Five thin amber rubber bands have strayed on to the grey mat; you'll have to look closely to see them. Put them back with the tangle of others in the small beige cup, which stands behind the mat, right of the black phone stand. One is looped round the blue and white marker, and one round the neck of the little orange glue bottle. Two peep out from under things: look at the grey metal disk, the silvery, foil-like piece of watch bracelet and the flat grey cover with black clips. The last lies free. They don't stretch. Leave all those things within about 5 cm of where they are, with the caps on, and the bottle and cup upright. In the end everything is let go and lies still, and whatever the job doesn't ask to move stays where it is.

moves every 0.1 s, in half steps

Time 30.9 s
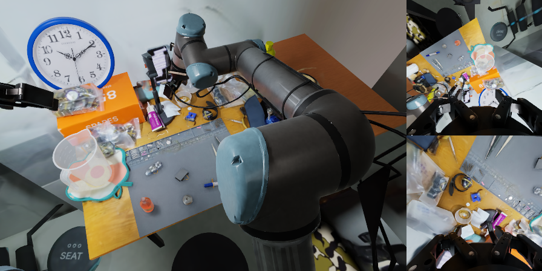C556 R472666411474595517444500417088 L415590330505587549400501507088

R500494497
R500494500
hold
hold
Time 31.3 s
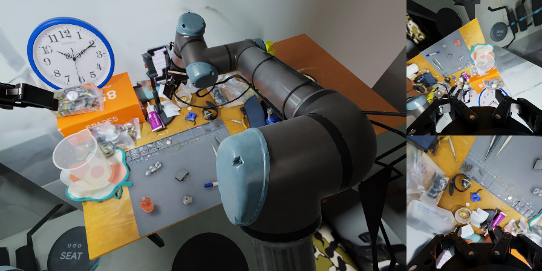C556 R472665411474595517444500417088 L415590330505587549400501507088

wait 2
R491506486498502499500
R468524448493508496500
R439550391485518492500
R410580323476528487500
R395602262472538481500
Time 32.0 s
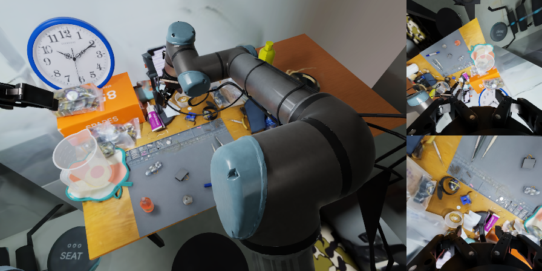C556 R468669403477596514441498420088 L415590330505587549400501507088

R416584299476530482500
R421590269476534479500
R434592254477536475500
R450572302483528480500
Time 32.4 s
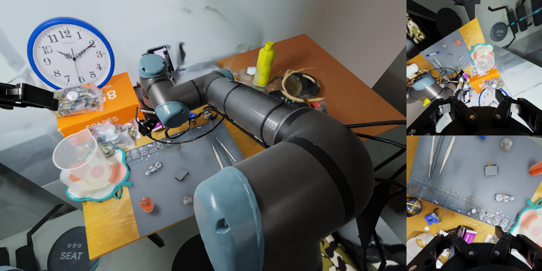C556 R456680376486599506429495429088 L415590330505587549400501507088

R461572293486530477500
R475564310490528478500
R484554340493522481500
R491538386496516486500
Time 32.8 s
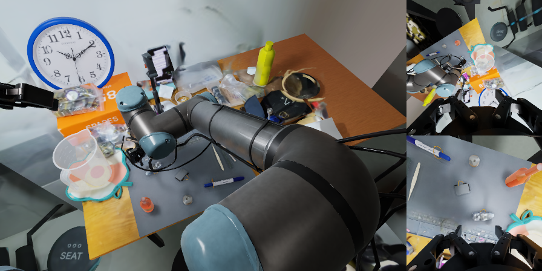C556 R452688352496600501421498439088 L415590330505587549400501507088

R495524429497510492500
R499514462498506496500
R500508482
R501504490
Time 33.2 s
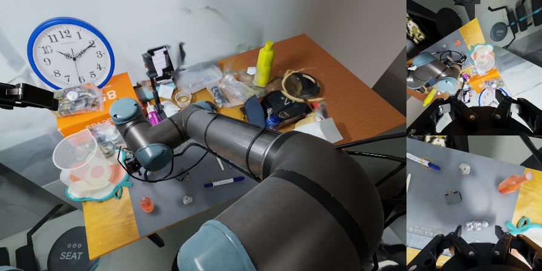C556 R451691343500600500418500442088 L415590330505587549400501507088

R501502496
hold
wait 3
R500512503
R502524504
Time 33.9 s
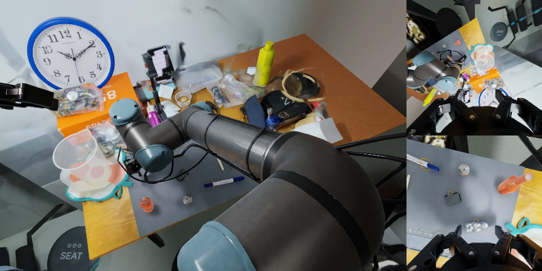C556 R451691343500600500418500443088 L415590330505587549400501507088

R502536504500502500500
R503540505
R502532504
R503522503
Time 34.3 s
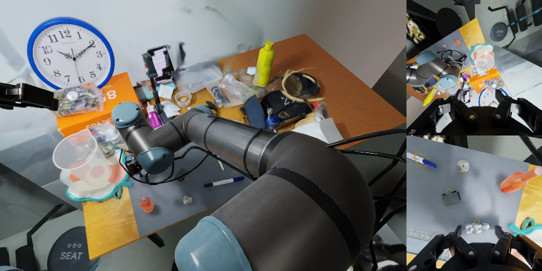C556 R451695344500600500418500443088 L415590330505587549400501507088

R502514501
R502510501
R502508501498502499473
R503506500498502499473
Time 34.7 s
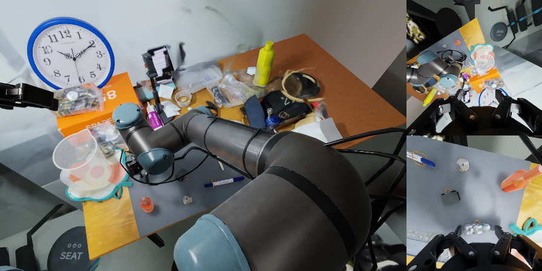C556 R451695344500600500418500443088 L415590330505587549400501507088

R502504501498502499473
hold
R499500502500500500484
R500500500500500500490
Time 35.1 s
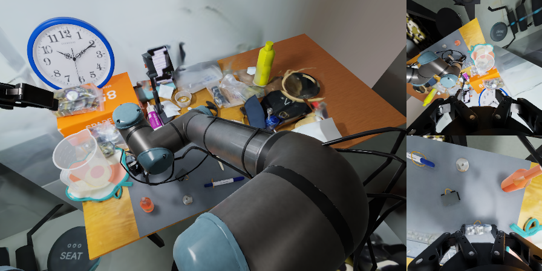C556 R451696344500600500417500444070 L415590330505587549400501507088

R500500500500500500490
R500500500500500500490
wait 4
R492488515
R486478531
R483484538
R480494541
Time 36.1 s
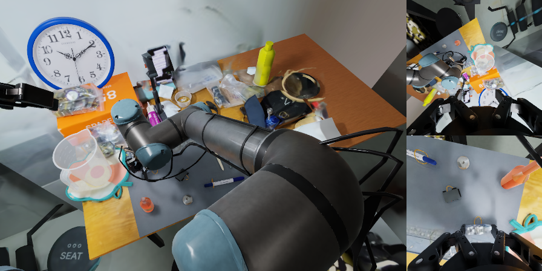C556 R451695346500600499417500444070 L415590330505587549400501507088

R481506540
R485512532
R490510523
R494506513
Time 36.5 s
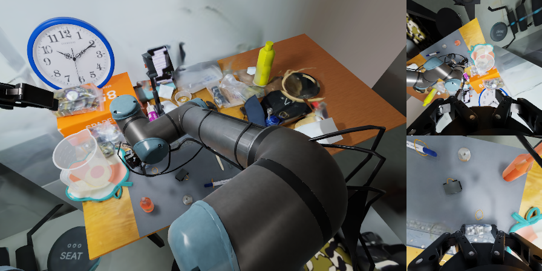C556 R448696351500600499417500444070 L415590330505587549400501507088

R496502507502498501514
R497500503502498501509
R499500502502498501509
R500500500500500500509
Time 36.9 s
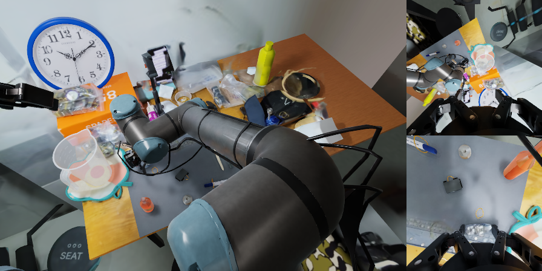C556 R448696351500600500417500444077 L415590330505587549400501507088

R501500498500500500505
hold
hold
hold
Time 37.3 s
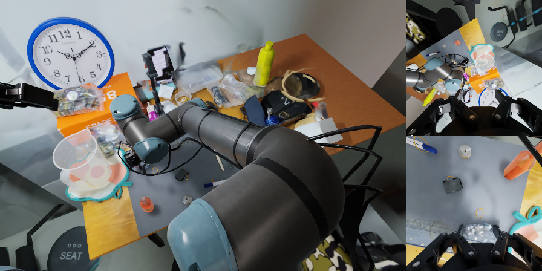C556 R448696351500600500417500444079 L415590330505587549400501507088

hold
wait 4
R502478494500500500494
R503460487500500500494
R512440468500500500476
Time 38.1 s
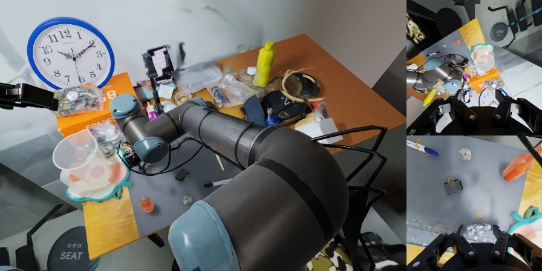C556 R449694351500600500417500444077 L415590330505587549400501507088

R521426449500500500476
R523426443500500500469
R524430442500500500471
R518450455500500500482
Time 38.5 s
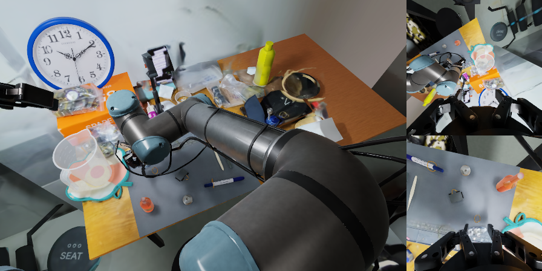C556 R451685345500600500417500444051 L415590330505587549400501507088

R512468471500500500489
R507484482
R502494491
R501498496
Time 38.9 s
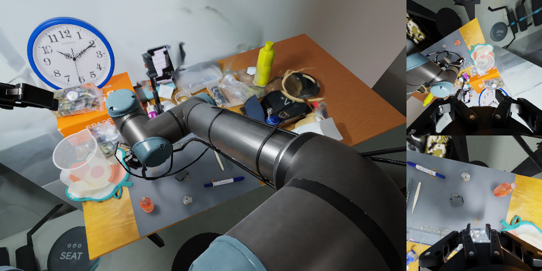C556 R452682342500600500417500444044 L415590330505587549400501507088

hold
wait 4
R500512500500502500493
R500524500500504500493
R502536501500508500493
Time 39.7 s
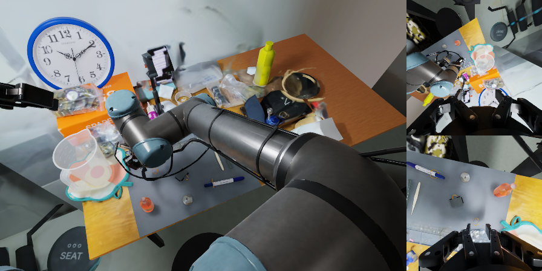C556 R452682342500600500417500444044 L415590330505587549400501507088

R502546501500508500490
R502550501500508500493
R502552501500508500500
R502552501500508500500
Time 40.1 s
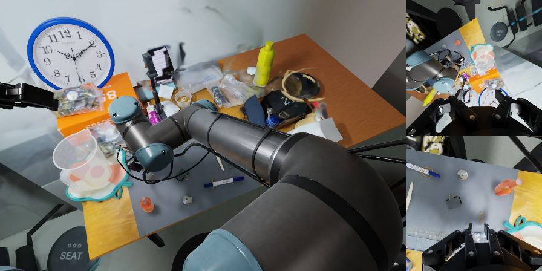C556 R452688342500600500415500447034 L415590330505587549400501507088

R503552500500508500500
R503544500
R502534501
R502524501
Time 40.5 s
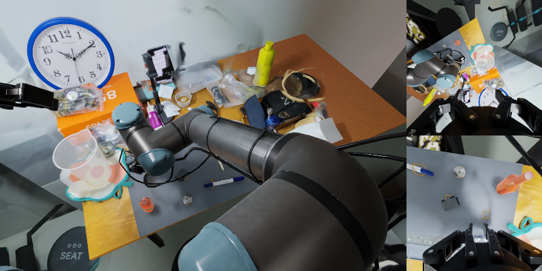C556 R452693342500600500414500450032 L415590330505587549400501507088

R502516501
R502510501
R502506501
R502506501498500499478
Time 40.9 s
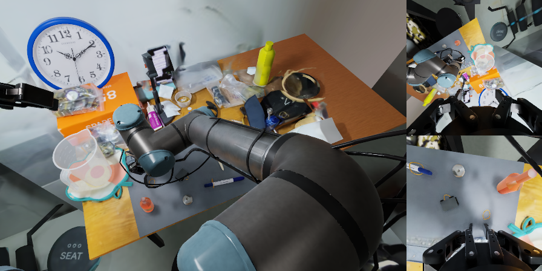C556 R452694342500600500413500450032 L415590330505587549400501507088

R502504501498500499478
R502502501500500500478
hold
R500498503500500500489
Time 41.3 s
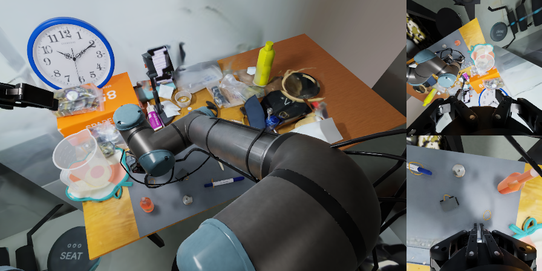C556 R453695342500600500413500450010 L415590330505587549400501507088

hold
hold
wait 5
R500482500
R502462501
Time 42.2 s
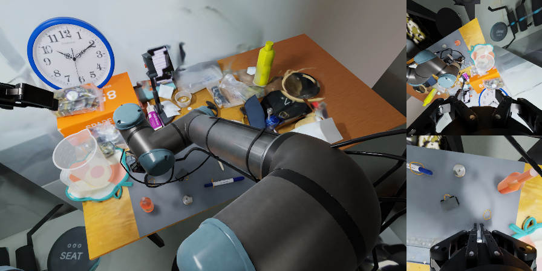C556 R453695342500600500413500450010 L415590330505587549400501507088

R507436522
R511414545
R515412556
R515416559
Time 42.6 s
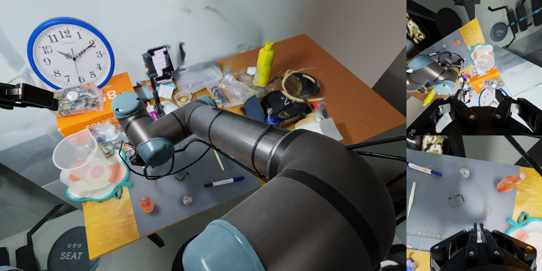C556 R454686346501600499413500450010 L415590330505587549400501507088

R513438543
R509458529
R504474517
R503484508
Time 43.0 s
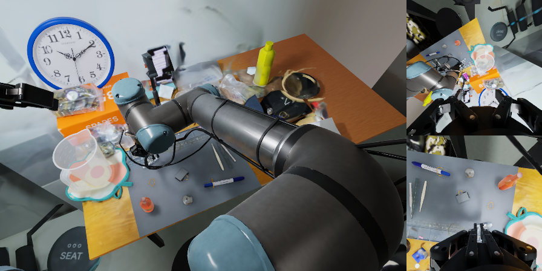C556 R455681350501600499413500450010 L415590330505587549400501507088

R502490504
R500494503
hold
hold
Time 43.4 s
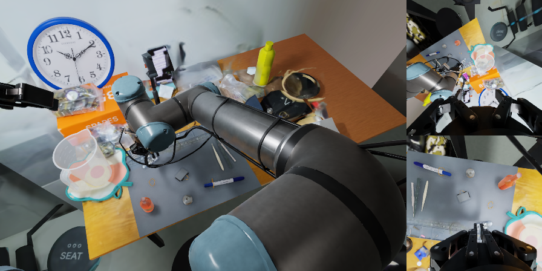C556 R455680351500600500413500450010 L415590330505587549400501507088

hold
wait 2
R498506487500502500509
R496512478500506500509
R493516465500508500509
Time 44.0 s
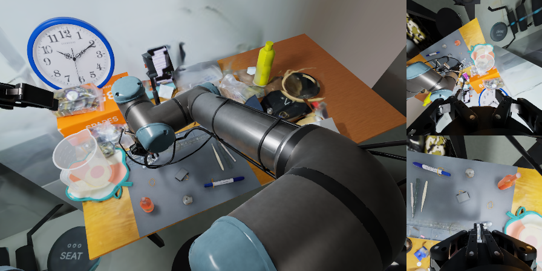C556 R455680350500600500413500451013 L415590330505587549400501507088

R493520459500510500509
R495516466500508500500
R493518465500508500516
R495518464500508500516
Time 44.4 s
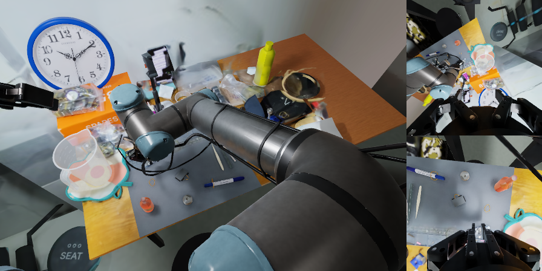C556 R454682346500600500411500454019 L415590330505587549400501507088

R493518462500508500516
R493518459500510500516
R493518462500510500506
R495518464500508500500
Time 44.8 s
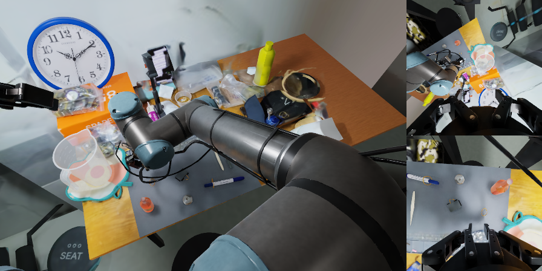C556 R453684342500600500410500457035 L415590330505587549400501507088

R495516466500508500500
R495514469500506500500
R495514472498506499500
R496510478
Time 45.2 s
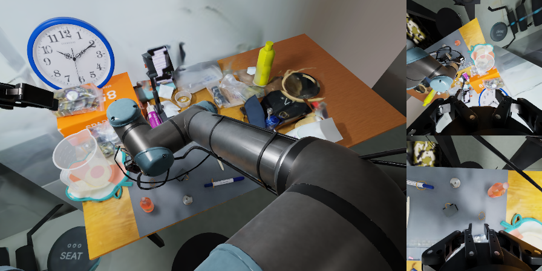C556 R453686338500600500408500460035 L415590330505587549400501507088

R496510480498506499509
R497510482500504500509
R497510482500504500509
R499508483500504500509
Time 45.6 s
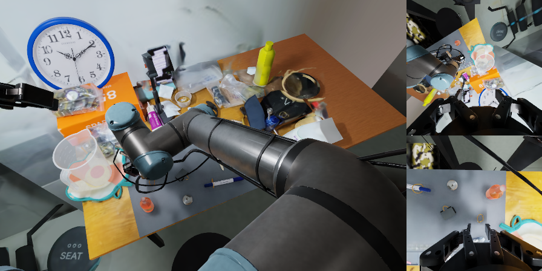C556 R452687336500600500408500461043 L415590330505587549400501507088

R499508483
R499506486
R499506486500504500500
R498506487
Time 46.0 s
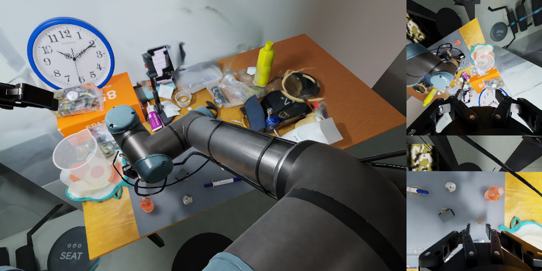C556 R452687334500600500407500463044 L415590330505587549400501507088

R499506489
R499506489
R498506490
R498506490
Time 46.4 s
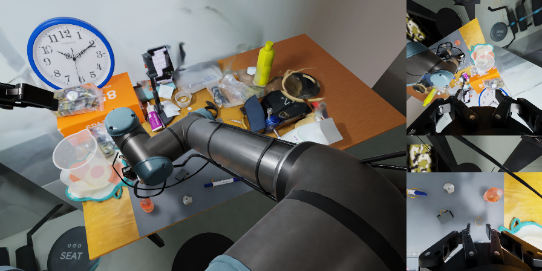C556 R452688333500600500407500464044 L415590330505587549400501507088

R498504490498502499500
R499504492
R501504490
R501506490500504500500
